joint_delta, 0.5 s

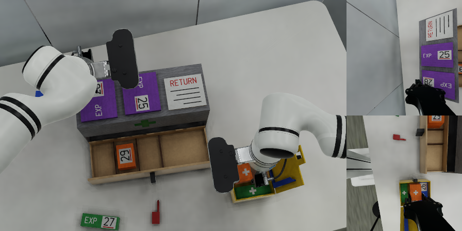R joints 55 90 -142 -87 63 82 -21, 290 -176 56, 0 -9 -100, 100 -6 0, 40. L joints -82 -88 157 47 97 49 -134, 559 128 160, 46 -4 -88, -88 6 -47, 0. Camera 164 37 900, 33 -7 -94, -22 -98 0

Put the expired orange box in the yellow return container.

R449441511465525444464495
